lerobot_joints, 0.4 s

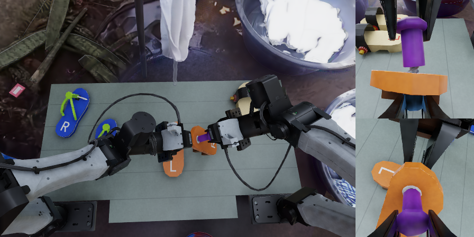R joints 27 77 47 -36 -43 -76, 201 -107 281, -4 74 -67, 93 27 24, 27. L joints -53 97 38 28 26 18, 195 -47 243, 12 -88 -46, -99 -10 -6, 17. Camera 55 3 883, 31 -3 -95, -3 -100 2
{"right_j1.pos": 26.5, "right_j2.pos": 77.1, "right_j3.pos": 47.1, "right_j4.pos": -36.4, "right_j5.pos": -43.0, "right_j6.pos": -76.3, "right_grip.pos": 28, "left_j1.pos": -53.0, "left_j2.pos": 96.7, "left_j3.pos": 37.9, "left_j4.pos": 28.3, "left_j5.pos": 25.9, "left_j6.pos": 18.3, "left_grip.pos": 17}

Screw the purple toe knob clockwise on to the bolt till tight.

{"right_j1.pos": 26.3, "right_j2.pos": 77.1, "right_j3.pos": 47.1, "right_j4.pos": -36.5, "right_j5.pos": -43.4, "right_j6.pos": -78.6, "right_grip.pos": 0, "left_j1.pos": -53.0, "left_j2.pos": 96.7, "left_j3.pos": 37.9, "left_j4.pos": 28.2, "left_j5.pos": 25.9, "left_j6.pos": 18.3, "left_grip.pos": 0}
